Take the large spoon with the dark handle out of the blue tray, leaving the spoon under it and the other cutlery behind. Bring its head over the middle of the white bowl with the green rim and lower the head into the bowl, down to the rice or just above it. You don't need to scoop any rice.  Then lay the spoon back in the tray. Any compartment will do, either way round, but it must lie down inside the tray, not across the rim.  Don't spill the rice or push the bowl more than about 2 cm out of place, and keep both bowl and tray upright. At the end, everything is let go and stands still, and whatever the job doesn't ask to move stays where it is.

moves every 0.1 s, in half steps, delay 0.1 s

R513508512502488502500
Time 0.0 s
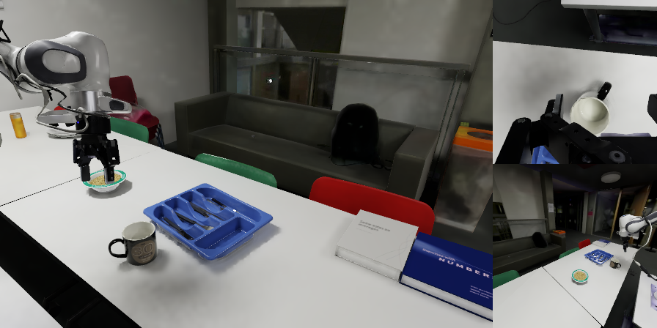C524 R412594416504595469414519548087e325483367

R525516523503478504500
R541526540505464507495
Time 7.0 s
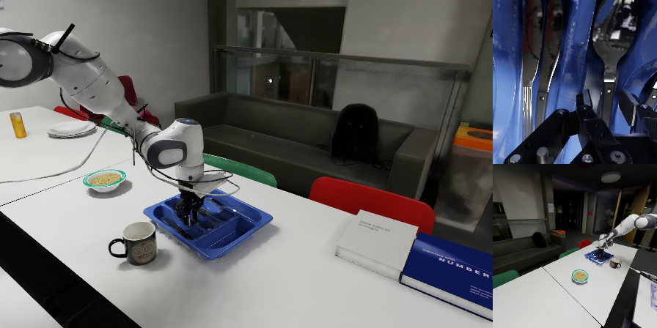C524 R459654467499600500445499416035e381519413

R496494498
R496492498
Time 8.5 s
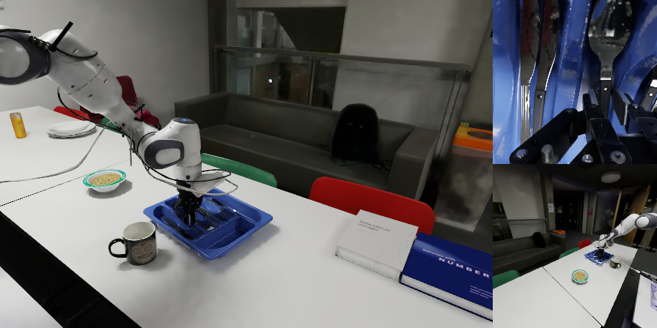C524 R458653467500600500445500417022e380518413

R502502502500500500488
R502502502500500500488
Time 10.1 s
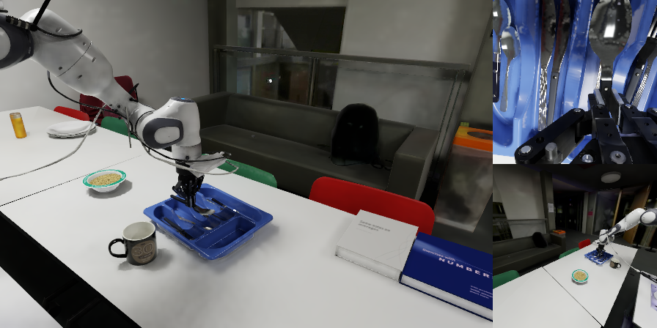C524 R458636470501600500445501417011e375510410

R385454550508500515490
R387478546508502515490
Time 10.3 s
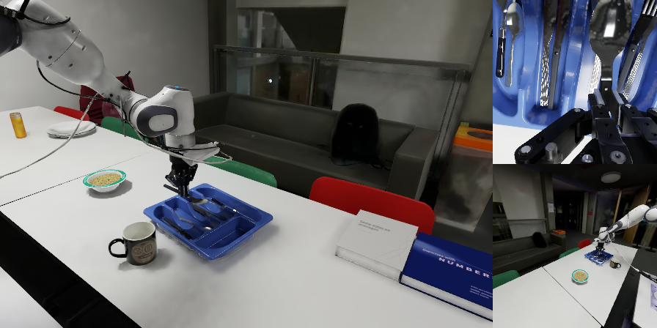C524 R451630474499600502445501416011e371506408

R416492530506502513490
R420492528506502513490
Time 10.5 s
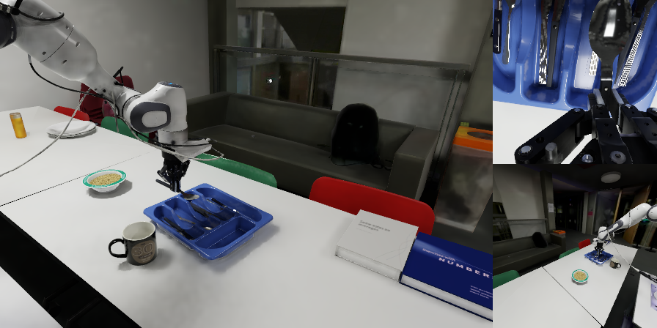C524 R444629478496600503445500416011e369504408

R421490534506502513490
R412486543508502513490
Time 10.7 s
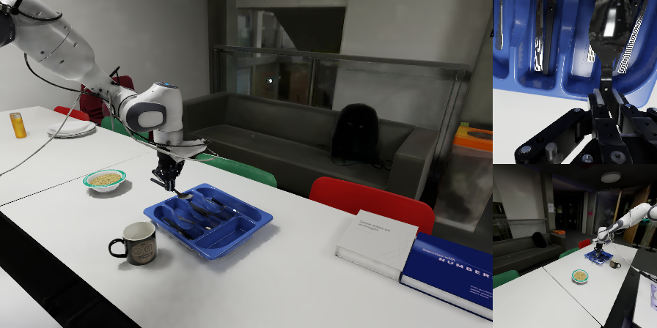C524 R439630481494600504445500416011e368504409

R425484535507502511490
R423484537509502511490
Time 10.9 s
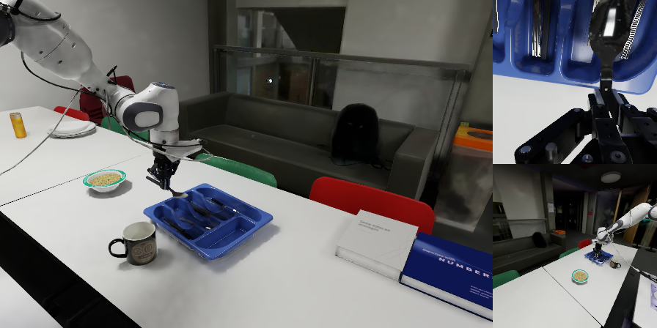C524 R434630484491599505445500416011e367503409

R421484538509502511490
R412484543508502513490
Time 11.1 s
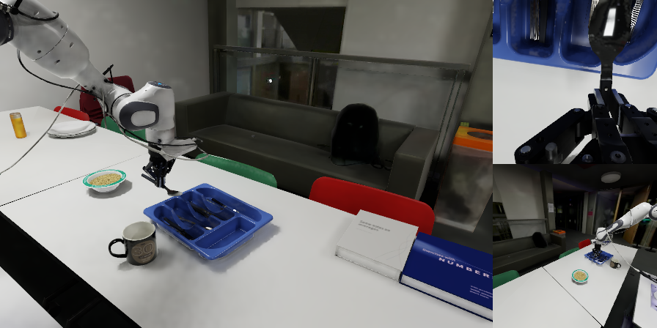C524 R429630487489599506445499416011e366503410

R429484533507502511490
R427484537509502511490
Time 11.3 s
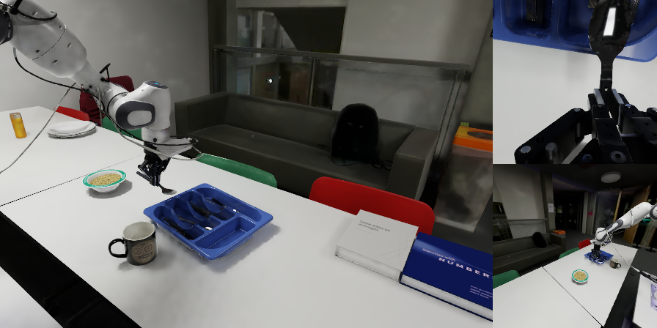C524 R423630491487599508445499416011e365503410

R423484539509504511490
R414484545509504511490
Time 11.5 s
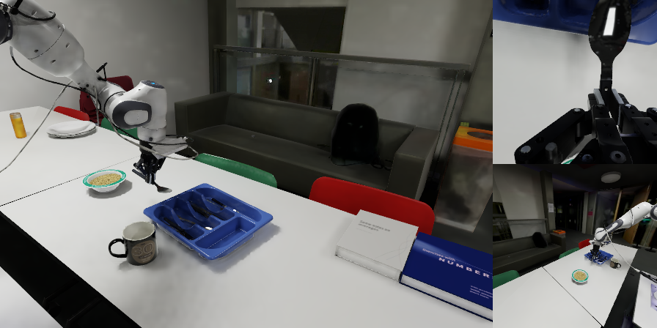C524 R419630494485598509445499416011e364502410

R431484536507502509490
R429484537509502509490
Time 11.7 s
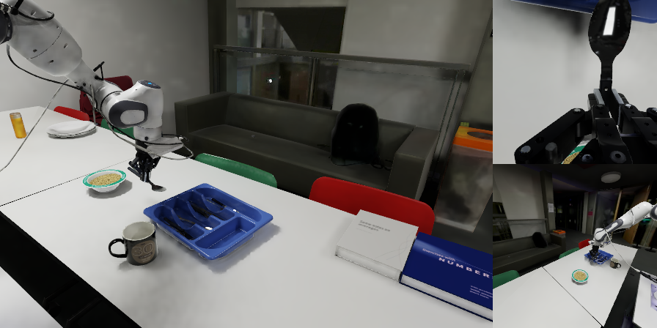C524 R413630497482598510445498416011e363502411

R426484541509502509490
R420484546511504509490
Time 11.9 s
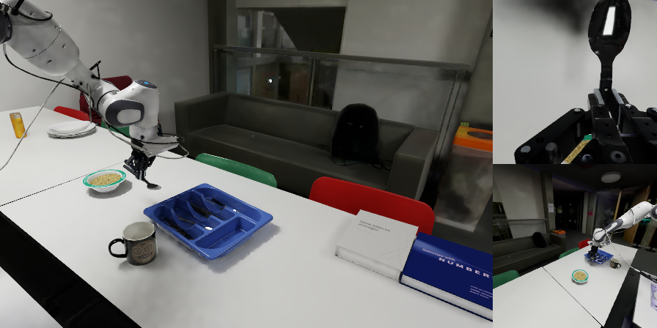C524 R408630500480597511446498416011e362502412

R435484536509504507490
R432486540509504507490
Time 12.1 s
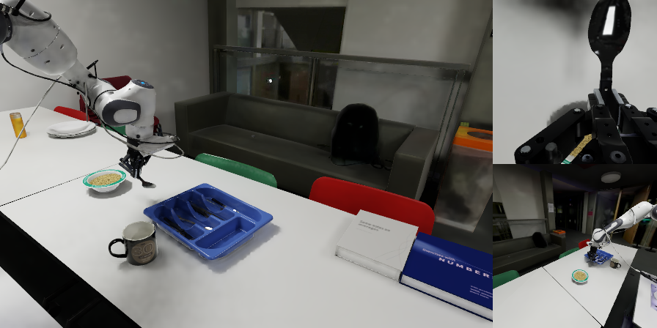C524 R403630504478597512445498416011e362502412

R430486542509502509490
R421486548511502509490
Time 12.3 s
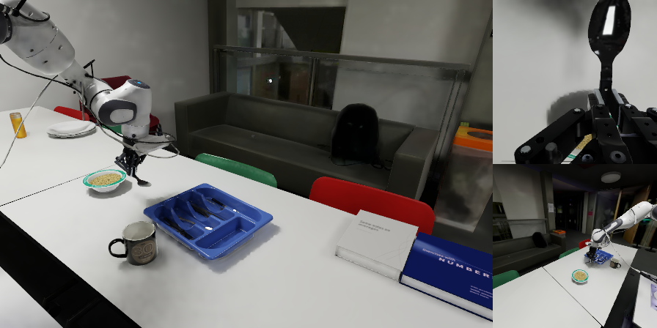C524 R398629506476596513445498416011e361502413

R437486538509502507490
R436488542509504507490
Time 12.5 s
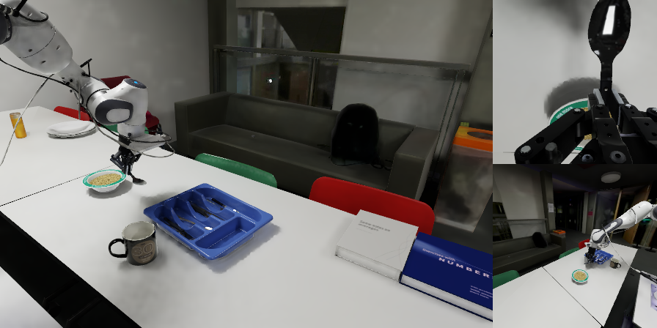C524 R393629510474595515446498416011e360502413

R432490546509504509490
R423492553511504511490
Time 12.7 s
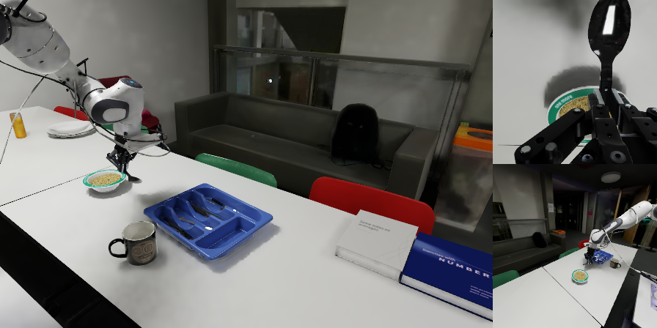C524 R388628513473595516446498416011e359502414

R440494543509504509490
R438496547509504509490
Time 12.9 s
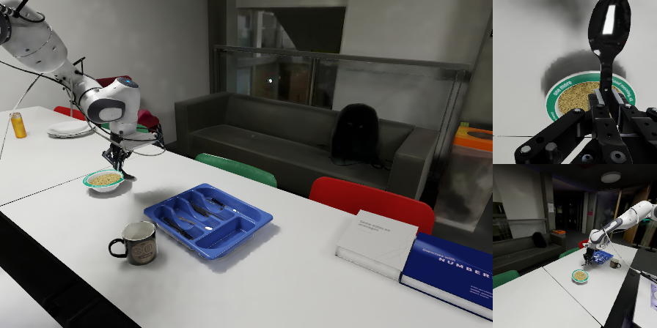C524 R383628516471594517446498416011e358502415

R435498550509504509490
R426498557511504511490
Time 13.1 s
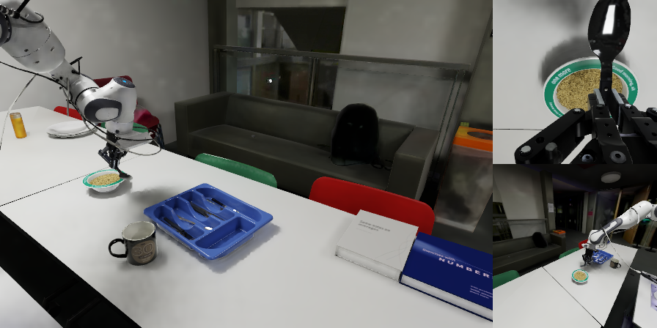C524 R378627518469593518446498416011e357502415

R441498549509502509490
R439498553509502509490
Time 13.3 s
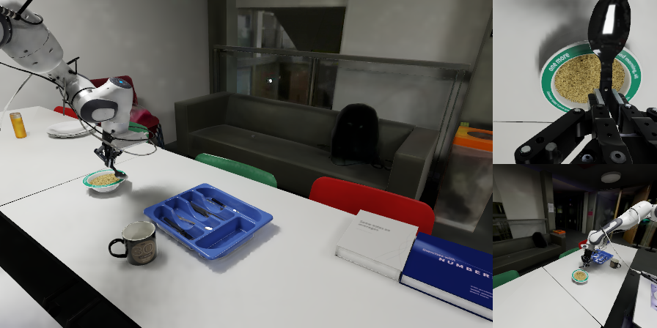C524 R373627521467592520446499416011e357503416

R436496558509504511490
R431494566511504511490
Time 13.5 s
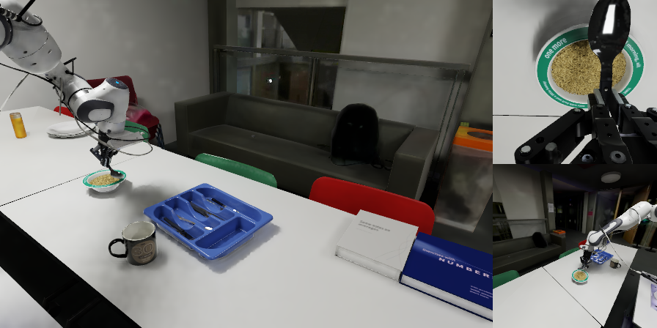C524 R368628524466592520446499416011e356503417

R442496559511504511490
R449496556509504509490
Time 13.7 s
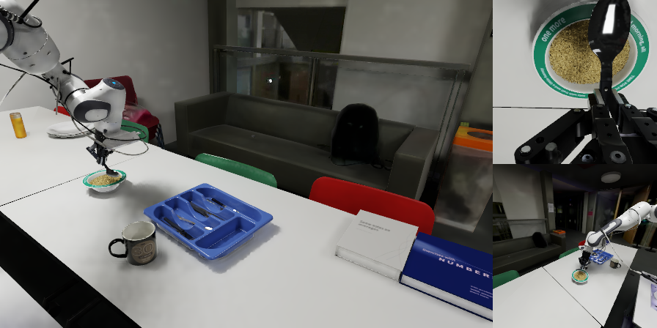C524 R363627527464591522446499416011e356504419

R459496551509504509490
R464496548507504509490
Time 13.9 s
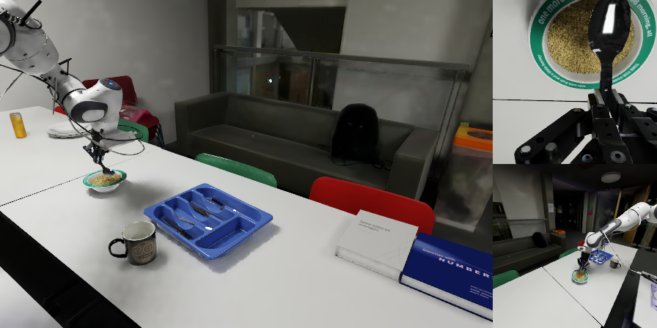C524 R359628530463590523446499416011e355505420

R468494544507504509490
R473494541507504507490
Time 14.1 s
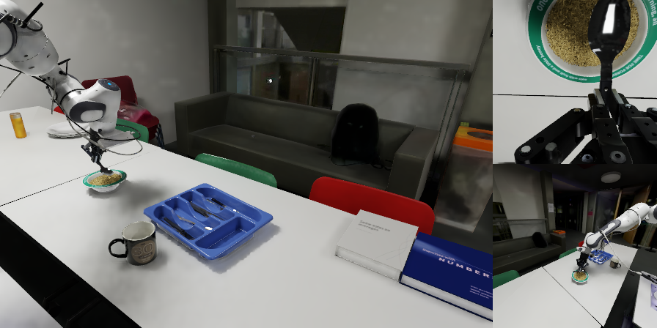C524 R356628532462589523446499416011e355505421

R477494537507504507490
R480494534507504507490
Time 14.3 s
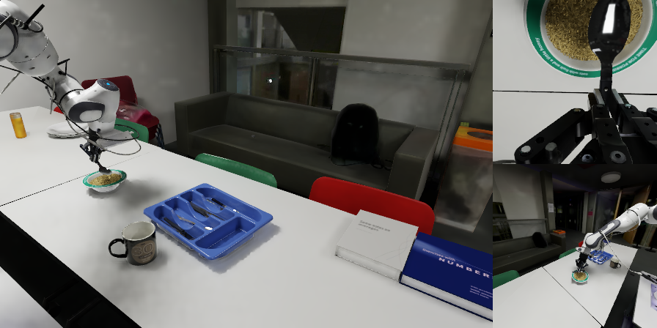C524 R354628533461589524446499416011e355506421

R480494532507504507490
R482494532505504507490
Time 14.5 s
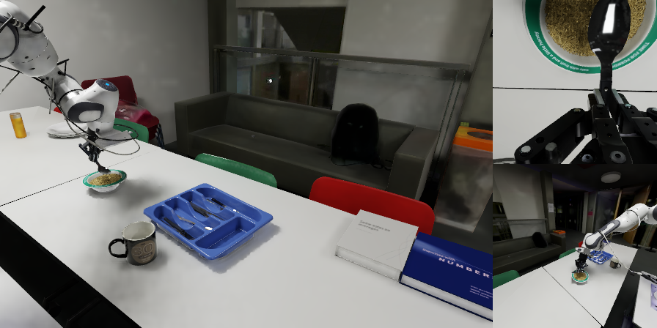C524 R352628534460588525445499416011e355506422

R482494530505502507490
R486494528505502505490
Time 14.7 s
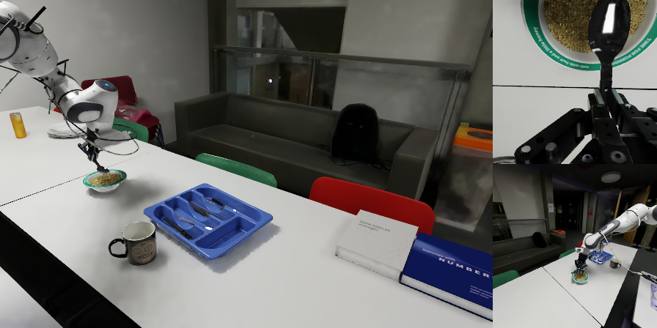C524 R351628535460588525445499416011e355507422

R491494525505502505490
R493494521505504505490
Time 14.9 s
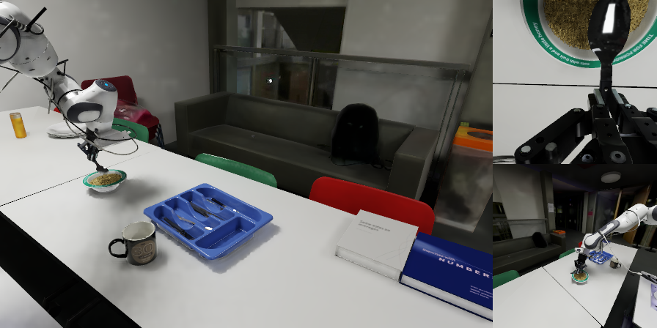C524 R350628536460588525446499416011e355507423

R495494520505504505490
R497494520505504505490
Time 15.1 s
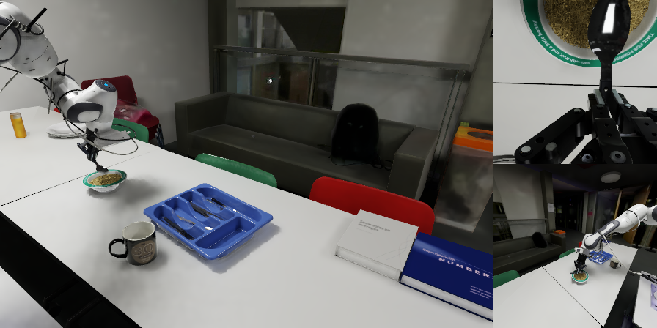C524 R350628536460588525446499416011e355507423

R498494518503504504490
R498494516
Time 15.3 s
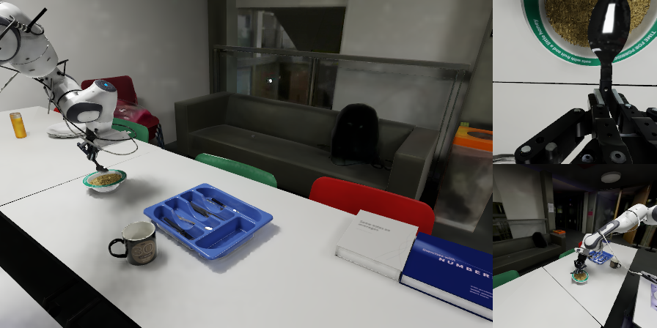C524 R350627537459588526445499416011e355507423

R499496510
R501498506
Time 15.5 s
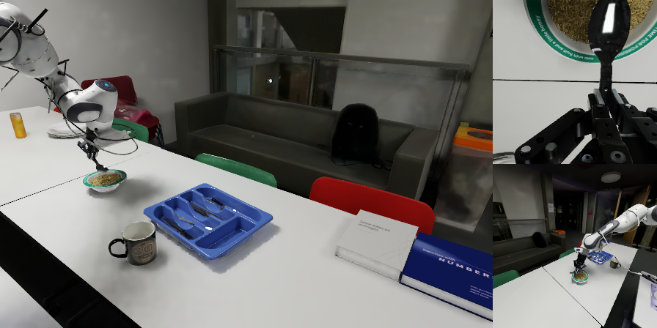C524 R350627538459587527444499417011e355508423

hold
hold
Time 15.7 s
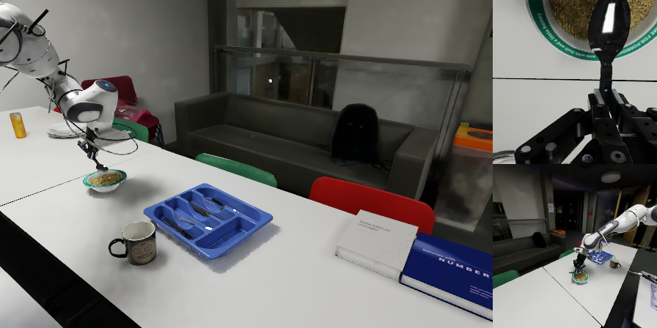C524 R350627539458587527444499417011e355508424

hold
hold
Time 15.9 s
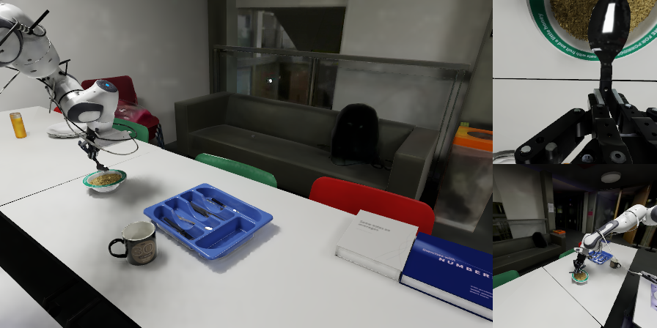C524 R350627539458587527444499417011e356508424

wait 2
R499516496
R501530494
R501530496
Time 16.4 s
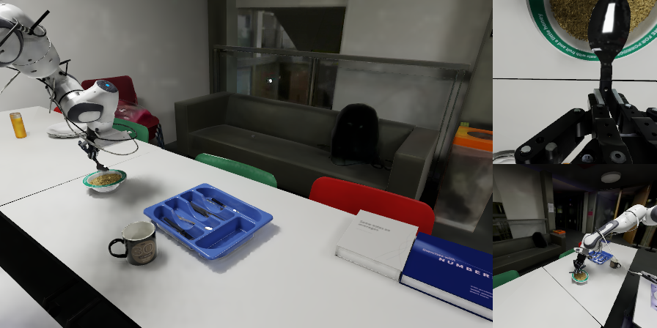C524 R350627539458587527444499417011e356508424

R501536494
R501534496
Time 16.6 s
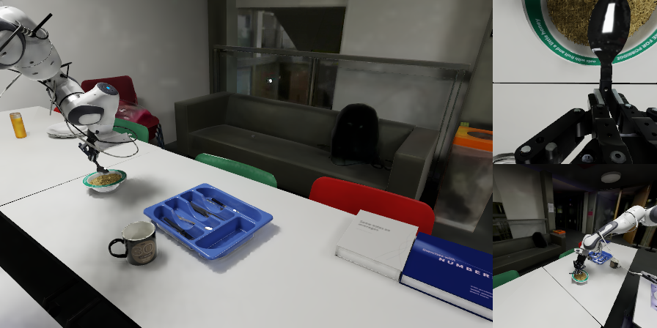C524 R350630538458587527443498418011e357509424

R502532496
R502528496
